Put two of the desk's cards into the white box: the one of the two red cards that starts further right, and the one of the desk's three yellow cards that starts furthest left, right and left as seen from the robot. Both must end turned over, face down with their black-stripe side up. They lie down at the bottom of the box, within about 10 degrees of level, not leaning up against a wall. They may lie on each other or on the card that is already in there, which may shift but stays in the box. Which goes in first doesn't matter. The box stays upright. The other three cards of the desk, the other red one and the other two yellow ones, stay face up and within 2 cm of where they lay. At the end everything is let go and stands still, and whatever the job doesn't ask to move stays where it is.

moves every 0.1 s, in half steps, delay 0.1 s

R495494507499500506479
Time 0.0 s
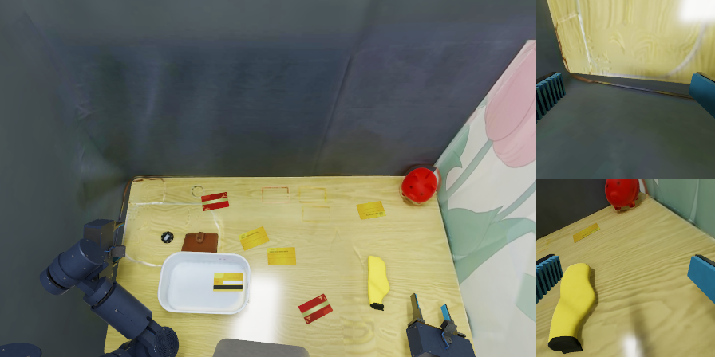C562 R604765300509538592592533477091e580729162 L390764341503583556492556418092e433741269

R489494511497500514479
R466494527497500532494
R446498541494498547500
R420502550487492553500e568564564
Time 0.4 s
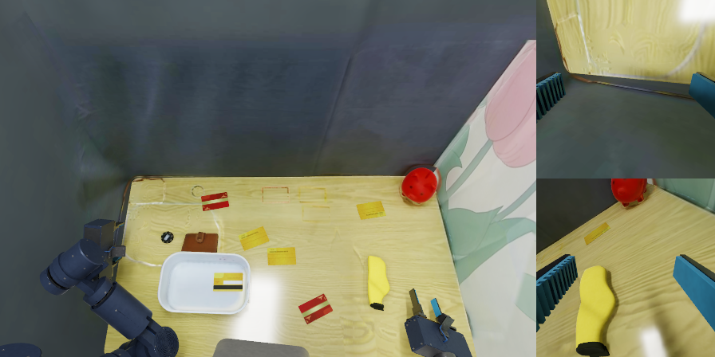C562 R598763305502541591585548477070e583734166 L390764341503583556492556418092e433741269

R405506555483488558500e572570583
R398510548479486554500
R390510545475484553500
R389510533468480545500
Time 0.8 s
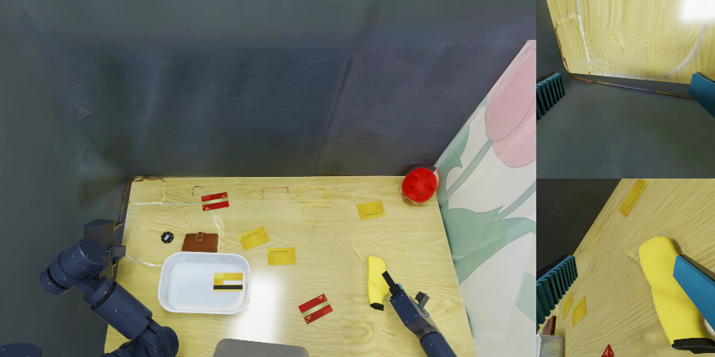C562 R577764315475548584560576475070e595748185 L390764341503583556492556418092e433741269

R388510523464478542500
R394516510453478535500
R403520499445476529500
R422522483438478522500
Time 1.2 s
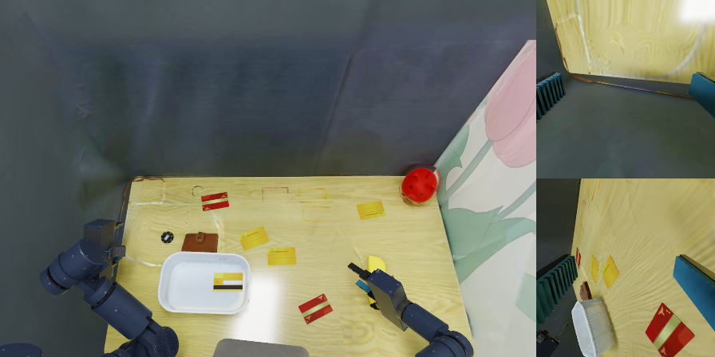C562 R553767318447560560541580456070e600757213 L390764341503583556492556418092e433741269

R437524474433482514500
R460524464426486507500
R478522456422490504500
R490514455424494501500
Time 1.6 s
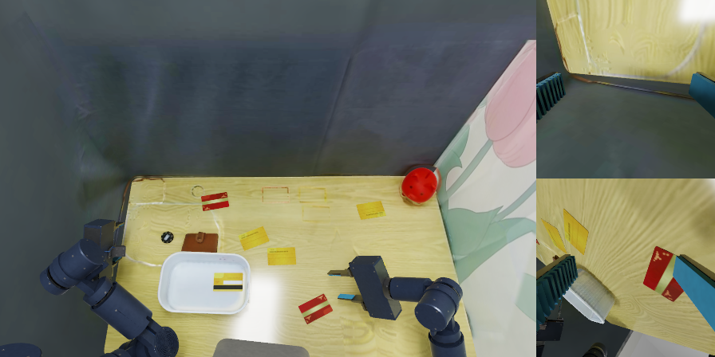C562 R542774311436575515541550424070e601756243 L390764341503583556492556418092e433741269

R492504455426496501500
R489506465440496502500
R483512471452496501500
R478528482472498501500
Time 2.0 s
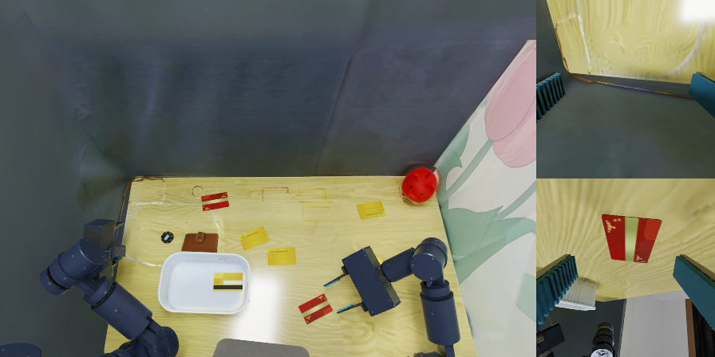C562 R541776302436573476543508410070e598750259 L390764341503583556492556418092e433741269

R473540495490498501500e496500498
R482534498e502502496
R494524499
R498512498
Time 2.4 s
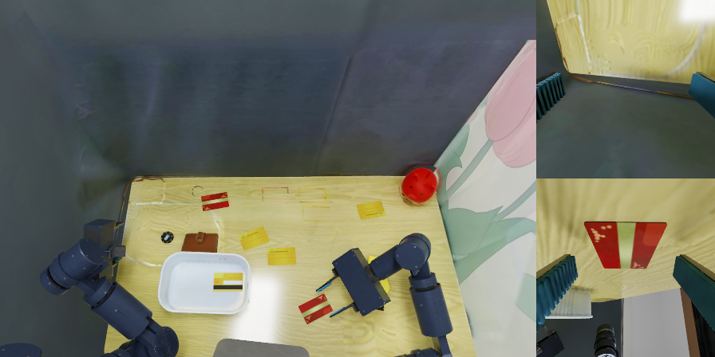C562 R536783301436570469544500410070e597749261 L390764341503583556492556418092e433741269

hold
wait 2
R496498498
R496500498498502502500
R498504498
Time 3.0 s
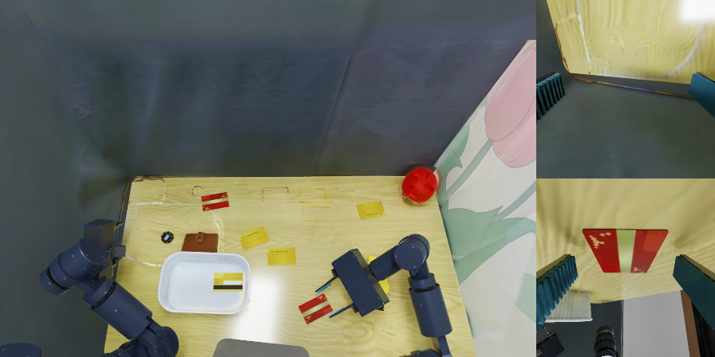C562 R536784301436570469544500410070e597750261 L390764341503583556492556418092e433741269

R500506498
R500506500
R498506500
R498506500
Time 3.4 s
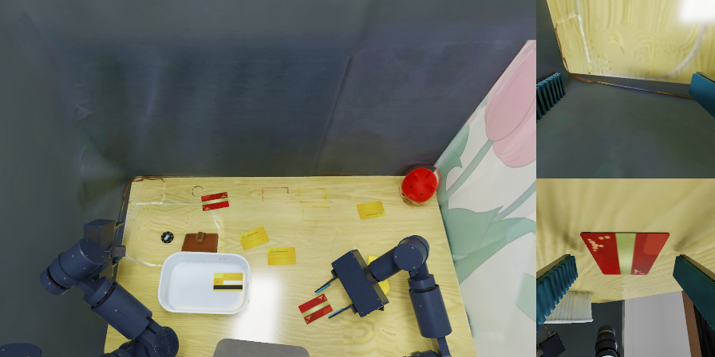C562 R536785301435569469543500410070e597750260 L390764341503583556492556418092e433741269

R500504500
R500504500
R500506498
R500506498
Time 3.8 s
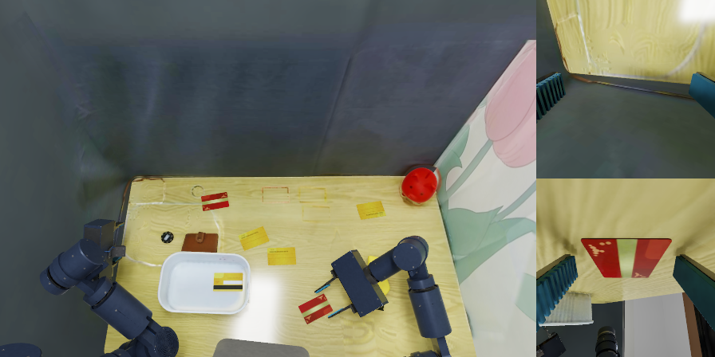C562 R536785301435569469543500410070e597750260 L390764341503583556492556418092e433741269

R498502500
hold
R500500498
R500496498
hold
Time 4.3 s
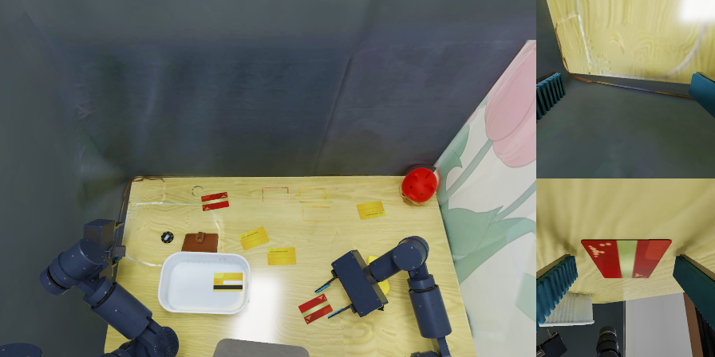C562 R536786301435569469542500409070e597750260 L390764341503583556492556418092e433741269

hold
hold
hold
hold
hold
R500502500
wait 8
R500502500498500498500
hold
hold
hold
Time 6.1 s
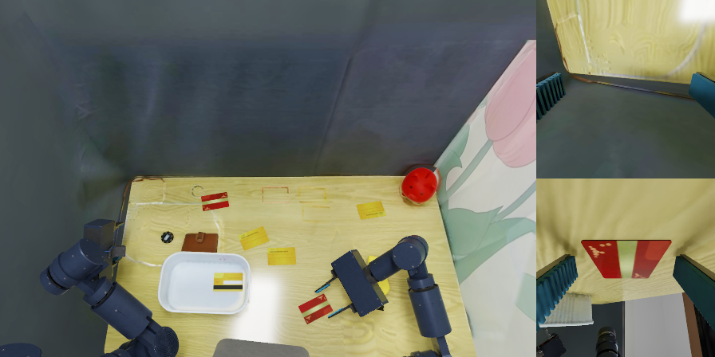C562 R536786301435569468543499410070e597750260 L390764341503583556492556418092e433741269

R500500500
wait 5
R500500500500500500470
R500500500500500500470
R500502500500500500485
R500502500500500500493
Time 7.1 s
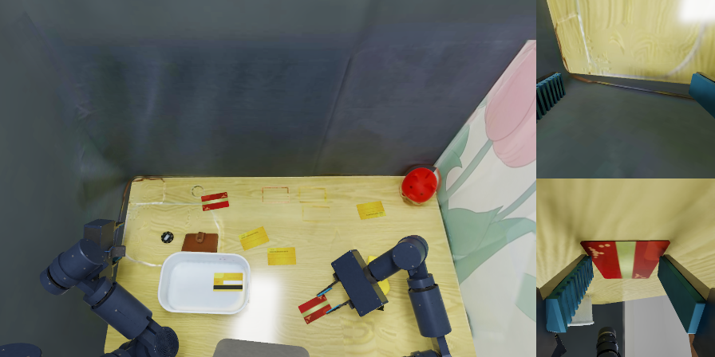C562 R536786301435569469543499410047e597750260 L390764341503583556492556418092e433741269

R500500500500500500493
R500500500500500500493
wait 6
R500478500500500500460
R500454498
R500462500
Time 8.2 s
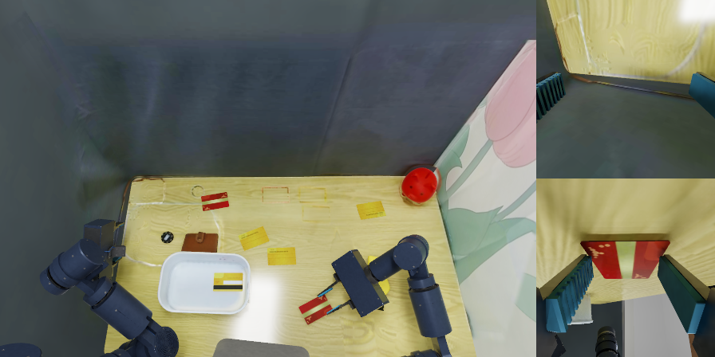C562 R536783301436570468543499410047e597750261 L390764341503583556492556418092e433741269

R500478502
R500490500
hold
hold
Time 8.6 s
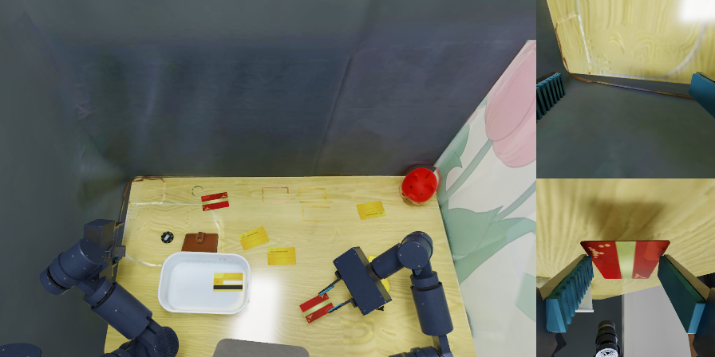C562 R536779301436570468543499410047e596749262 L390764341503583556492556418092e433741269

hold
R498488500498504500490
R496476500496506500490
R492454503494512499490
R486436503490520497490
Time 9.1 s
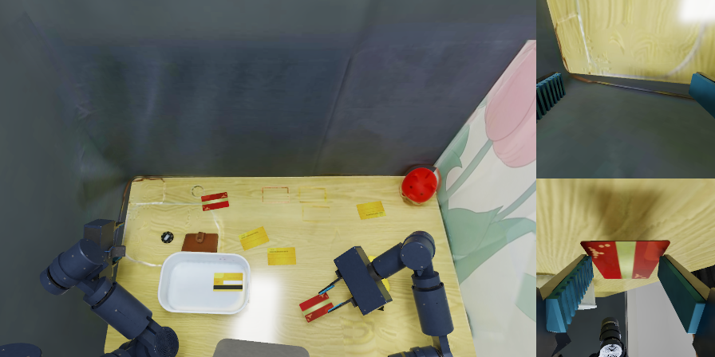C562 R536775301435569469539496408047e596749263 L390764341503583556492556418092e433741269

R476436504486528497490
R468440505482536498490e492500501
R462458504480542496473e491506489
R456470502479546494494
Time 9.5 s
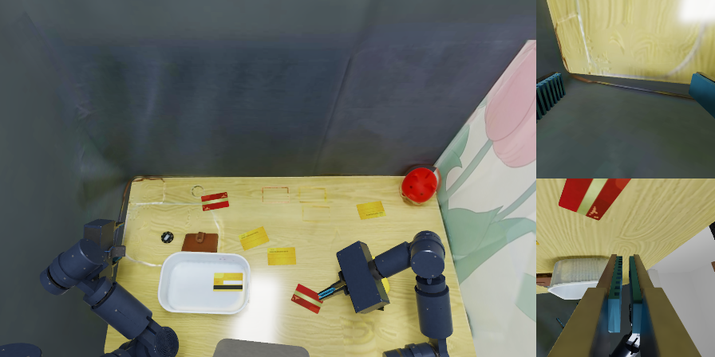C562 R530762302430567477516483403003e593748264 L390764341503583556492556418092e433741269

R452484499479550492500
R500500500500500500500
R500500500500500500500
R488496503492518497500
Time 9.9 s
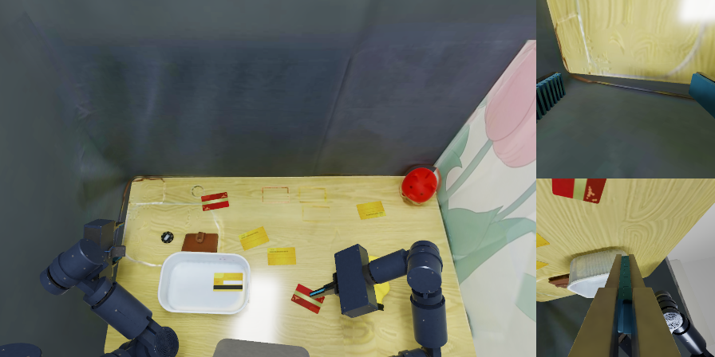C562 R525759302428568485496474403000e589750261 L390764341503583556492556418092e433741269

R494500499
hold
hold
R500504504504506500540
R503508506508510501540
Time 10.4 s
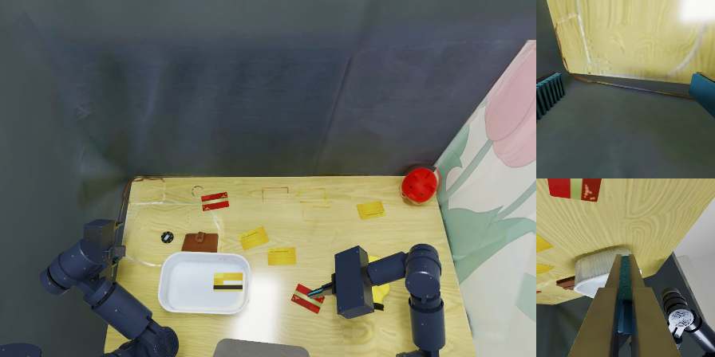C562 R523759302428568488491473404007e588751259 L390764341503583556492556418092e433741269

R508528501516518498540
R512546499522526496535
R516556494522530496520
R520562494521532492500
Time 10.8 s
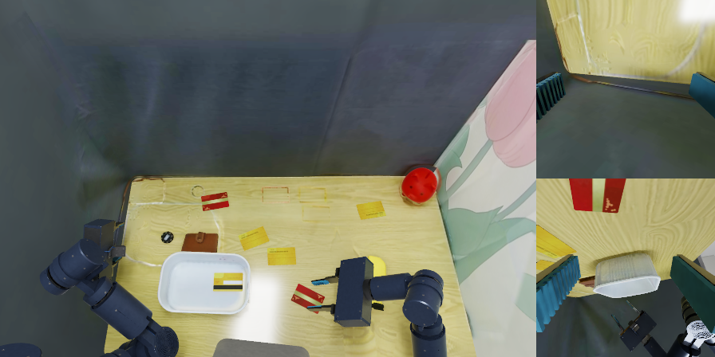C562 R525765303428569509475486404068e589756245 L390764341503583556492556418092e433741269

R522560498515528492500
R524556502512524497500
R518550500508516497500
R510544497504508500500
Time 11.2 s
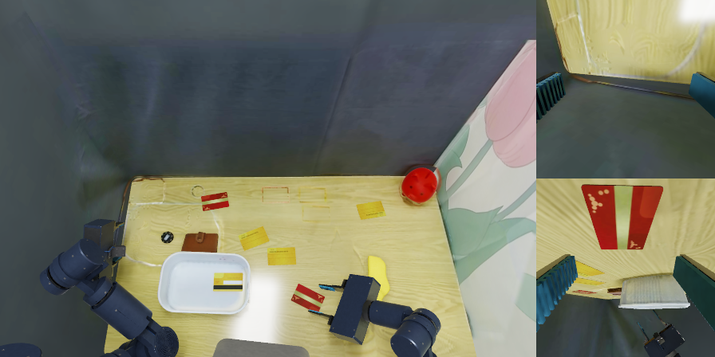C562 R530777303435570530457498410070e589759222 L390764341503583556492556418092e433741269

R504530498
R502520498
R500510500
hold
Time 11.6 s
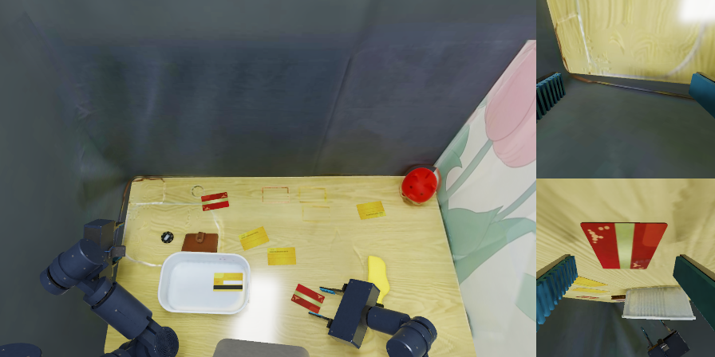C562 R530783303436569533455500411070e589759215 L390764341503583556492556418092e433741269

hold
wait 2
R502502502498500500500
R502504502
R500506500
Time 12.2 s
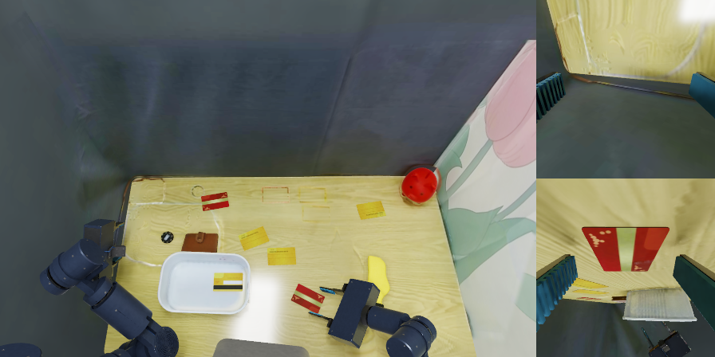C562 R531784303436569533454500411070e589759215 L390764341503583556492556418092e433741269

R500506500
R500506500
R498506500
R500504500
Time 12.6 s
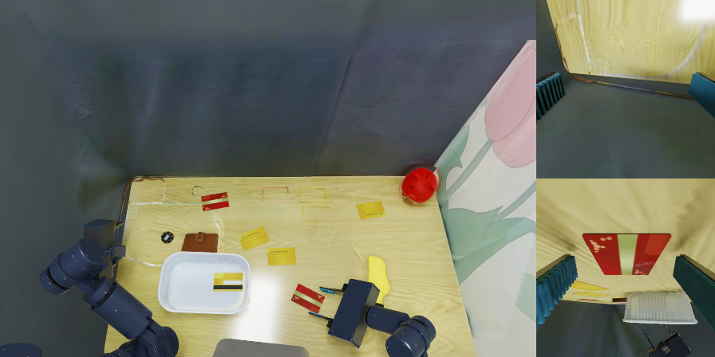C562 R531785303436569532454499411070e589759215 L390764341503583556492556418092e433741269

R500504500
R500506500
R500506500
hold
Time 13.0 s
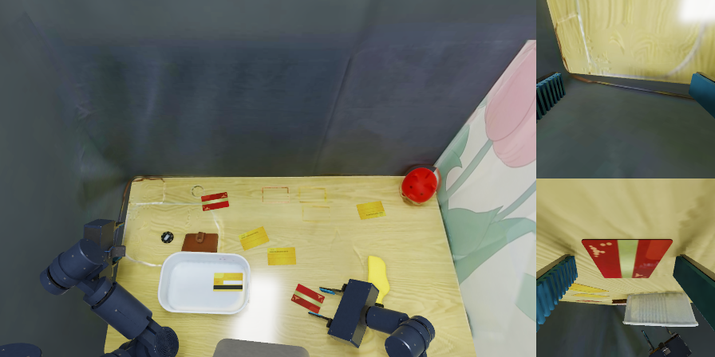C562 R531786304436569532454499411070e589759215 L390764341503583556492556418092e433741269

hold
hold
R500500498
R500498498
hold
hold
R500502500
hold
hold
hold
hold
R500502500
hold
hold
R500500500
hold
R500500500
R500498500
hold
hold
hold
hold
R500502500
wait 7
R500498500
hold
hold
hold
R500502500
hold
hold
R500500500500500500470
R500502500500500500470
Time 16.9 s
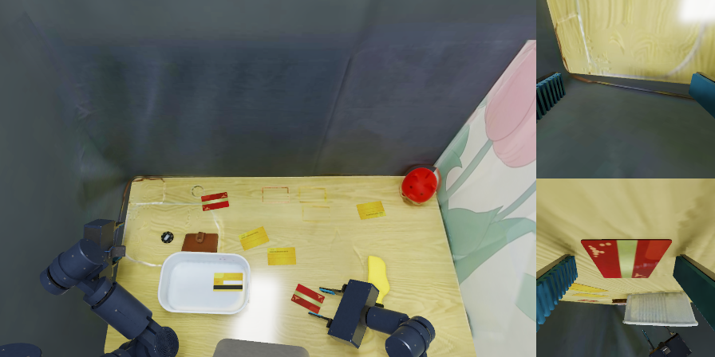C562 R530786303436569533454499411062e589759214 L390764341503583556492556418092e433741269

R500502500500500500486
R500500500500500500493
R500500500500500500493
R500502500500500500493
hold
hold
R500500500
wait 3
R500492500500500500460
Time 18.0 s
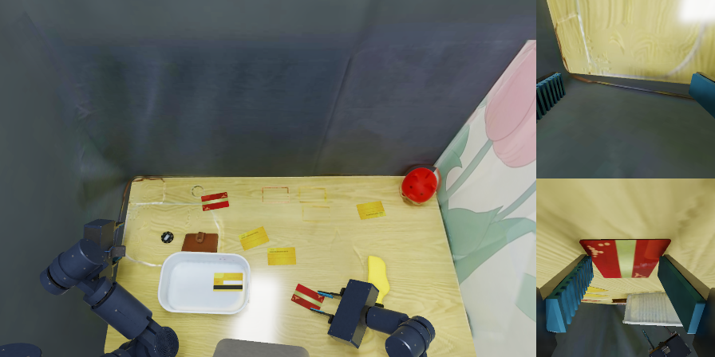C562 R530786303435569533454499411047e589759214 L390764341503583556492556418092e433741269

R500484500
R500476500
R500468502
R500472502
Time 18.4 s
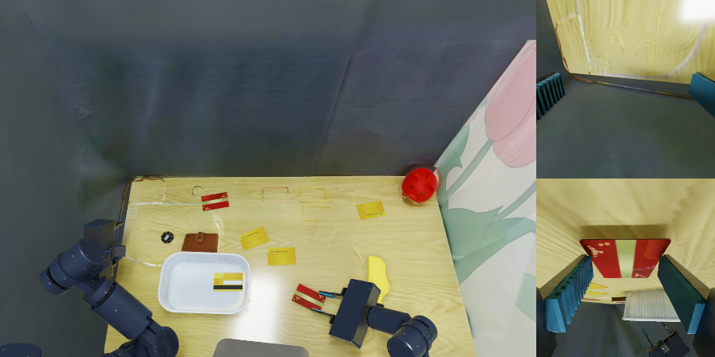C562 R531783303436570532455499411047e589759216 L390764341503583556492556418092e433741269

R500478502
R500490500
hold
hold
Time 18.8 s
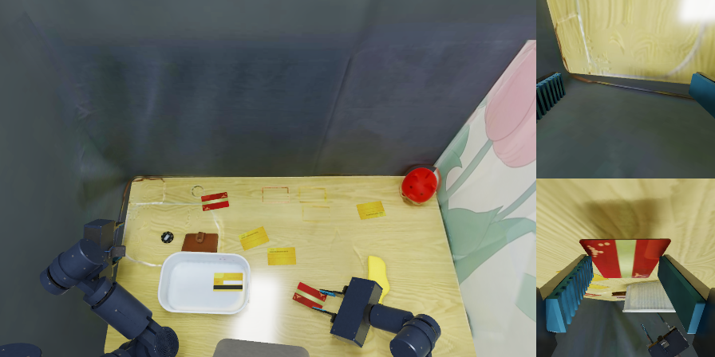C562 R531779303436570532455499411047e589759218 L390764341503583556492556418092e433741269

hold
R495498507502504502490
R491494513504506504490
R482494526511512509490
R474494539515520515490
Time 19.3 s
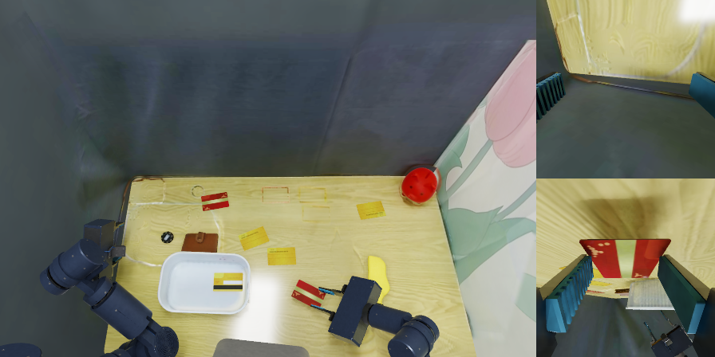C562 R530778306436567537451501413047e587759216 L390764341503583556492556418092e433741269

R468492543518522516490
R466490545522522516490
R464486544526520516490
R465484537527516513490
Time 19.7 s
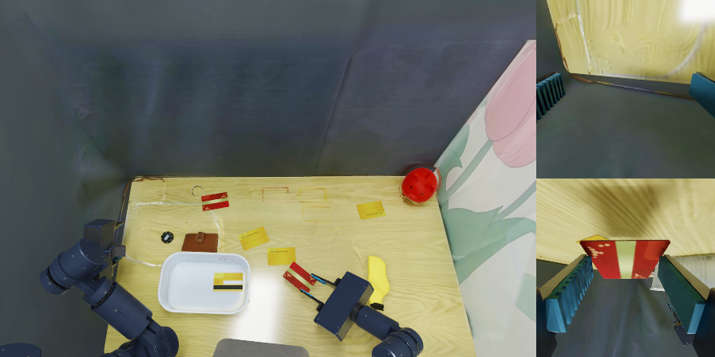C562 R523775315436552557438508422047e579756205 L390764341503583556492556418092e433741269

R463480532529510511490
R463476530533508511490
R458474522535502509490
R458470518537498505490
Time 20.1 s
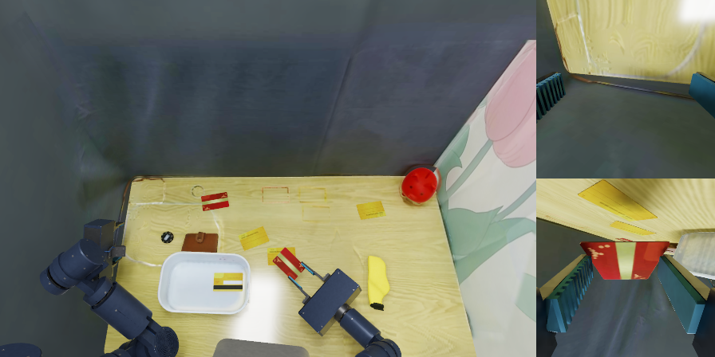C562 R514771322437531571431520430047e575754199 L390764341503583556492556418092e433741269

R453466511540494498490
R448466505542490494490
R446466499545484488490
R443466493549482483490
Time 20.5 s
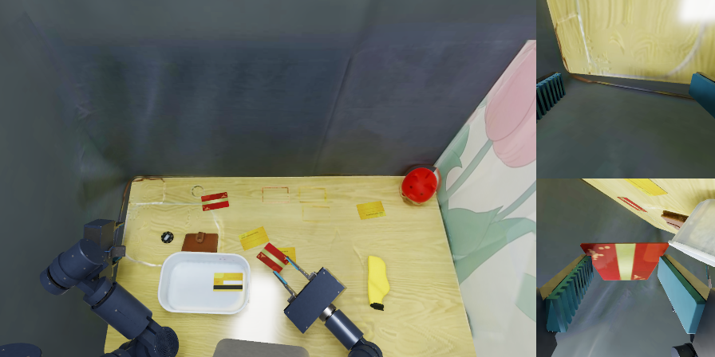C562 R503763324432509573437543436047e584756204 L390764341503583556492556418092e433741269

R443470491550482479490
R443472487552480473490
R446476485553480469490
R446482483555482465490
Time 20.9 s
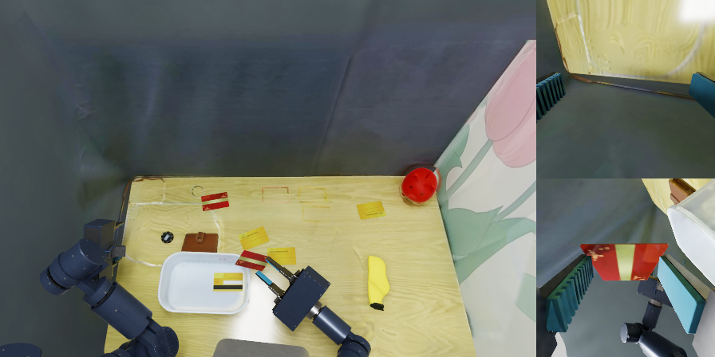C562 R490757321422496563456575451047e597758219 L390764341503583556492556418092e433741269

R452488483553484463490
R454492482551484463490
R458498482551484463490
R460502482552484461490
